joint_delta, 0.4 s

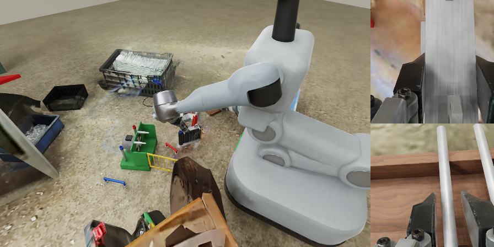R joints -83 52 -5 76 58 26 34, 312 -440 34, 71 -39 -58, -48 -88 0, 20. L joints -2 -75 88 -55 -28 -17 50, 372 -29 108, -37 -44 -82, -77 64 0, 29. Camera -36 773 1090, 34 -62 -71, -88 -48 0

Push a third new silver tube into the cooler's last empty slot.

R514505500482504496488499 L500500500500500500500471
